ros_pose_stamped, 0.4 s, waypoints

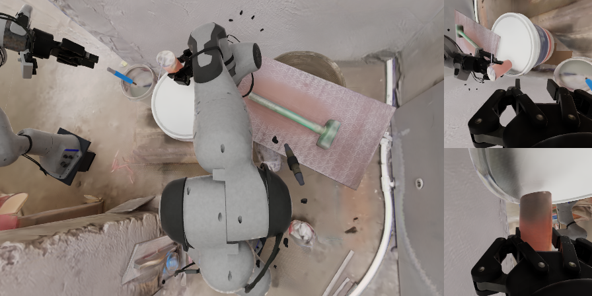R 482 -36 389, -19 89 -41, -98 -16 12, 59. L 373 172 508, 20 -60 -77, -24 73 -64, 56. Camera 232 -503 1150, 7 24 -97, 40 -90 -19
right_pose: {position: {x: 0.4820, y: -0.0357, z: 0.3892}, orientation: {x: -0.618, y: 0.569, z: 0.443, w: 0.312}}
right_gripper: {position: 0.0591}
left_pose: {position: {x: 0.3734, y: 0.1723, z: 0.5076}, orientation: {x: -0.146, y: 0.930, z: -0.333, w: 0.054}}
left_gripper: {position: 0.0560}

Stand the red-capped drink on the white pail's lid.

right_pose: {position: {x: 0.4876, y: -0.0441, z: 0.3654}, orientation: {x: -0.606, y: 0.565, z: 0.455, w: 0.326}}
right_gripper: {position: 0.0596}
left_pose: {position: {x: 0.3733, y: 0.1722, z: 0.5076}, orientation: {x: -0.147, y: 0.930, z: -0.333, w: 0.054}}
left_gripper: {position: 0.0561}
